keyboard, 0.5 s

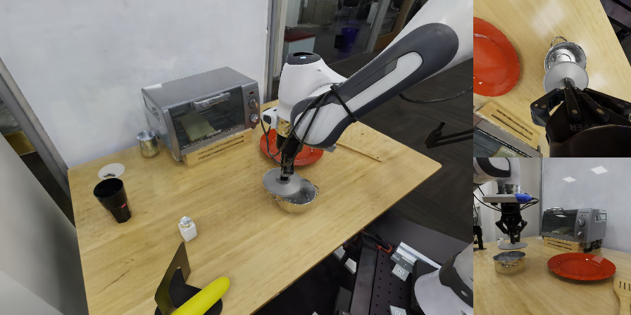R 144 509 505, 2 100 0, -11 0 -99, 3. Camera 615, 0 65 76, 100 0 0

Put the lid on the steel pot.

> x3
